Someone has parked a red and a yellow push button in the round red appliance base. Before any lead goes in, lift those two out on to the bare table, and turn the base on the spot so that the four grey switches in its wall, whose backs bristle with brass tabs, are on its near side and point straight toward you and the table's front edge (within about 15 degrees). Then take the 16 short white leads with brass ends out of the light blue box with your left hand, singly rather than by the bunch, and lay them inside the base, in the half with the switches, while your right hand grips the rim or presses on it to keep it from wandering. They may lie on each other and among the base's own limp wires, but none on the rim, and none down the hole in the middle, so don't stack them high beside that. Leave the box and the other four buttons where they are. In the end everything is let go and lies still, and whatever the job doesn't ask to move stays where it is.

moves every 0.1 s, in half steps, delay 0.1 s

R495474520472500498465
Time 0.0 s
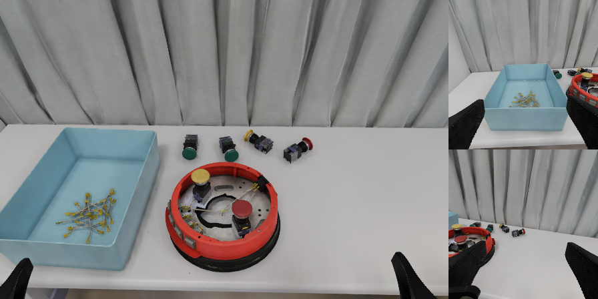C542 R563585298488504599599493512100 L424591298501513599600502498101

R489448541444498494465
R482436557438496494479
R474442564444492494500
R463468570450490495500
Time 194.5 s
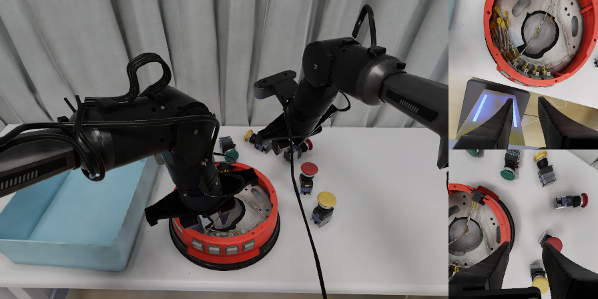C542 R530602366489595530588495547041 L494605321512598513593484533030

R490506499
R490506499
R492506499
R492506499
R492506499
R490506499
R492504501
R494502502
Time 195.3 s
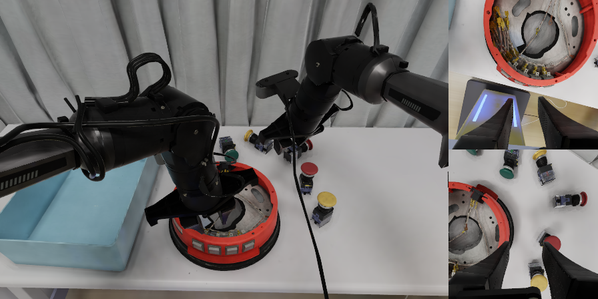C542 R529602366489595530588495547041 L494605321512598513593484533030

R496502502
hold
hold
hold
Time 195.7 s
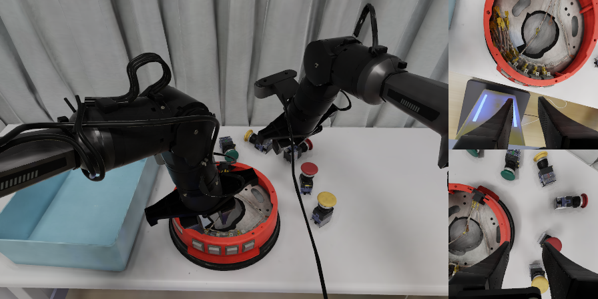C542 R529602366489595531588495547041 L494605321512598513593484533030

hold
hold
hold
hold
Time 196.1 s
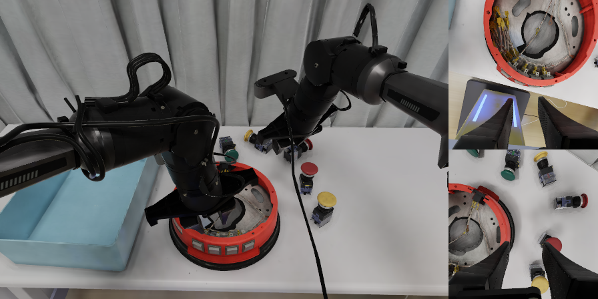C542 R529602366488595531588495547041 L494605321512598513593484533030

hold
hold
hold
hold
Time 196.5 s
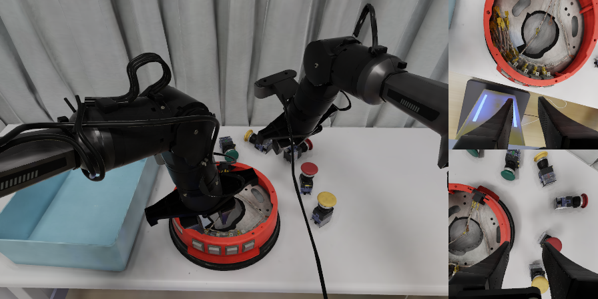C542 R529602366489595531588495547041 L494605321512598513593484533030

hold
hold
hold
hold
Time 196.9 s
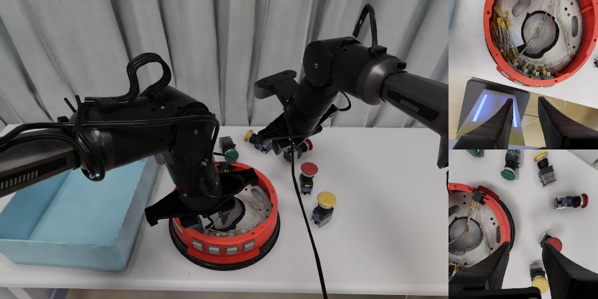C542 R529602366489595530588495547041 L494605321512598513593484533030

done
